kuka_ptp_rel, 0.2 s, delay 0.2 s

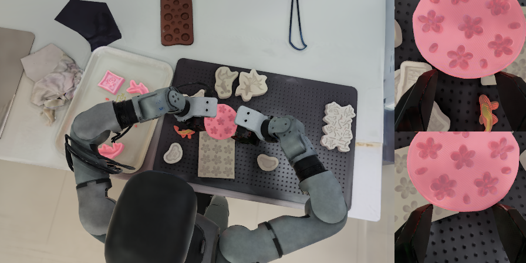R joints -85 -76 78 2 53 17 54, 298 -118 61, 9 60 -79, 99 -16 -1, 55. L joints -101 45 -80 4 -66 48 -35, 302 -16 61, 5 -56 -83, -99 -11 1, 55. Camera 107 -36 774, 21 4 -98, 21 -98 0

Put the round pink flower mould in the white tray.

R: PTP_REL {A1 -1.69, A2 3.74, A3 -0.44, A4 -1.86, A5 1.95, A6 3.90, A7 -3.64}
R: GRIP(54.5)
L: PTP_REL {A1 1.64, A2 6.63, A3 0.43, A4 -3.74, A5 2.04, A6 -1.53, A7 -2.83}
L: GRIP(55.1)
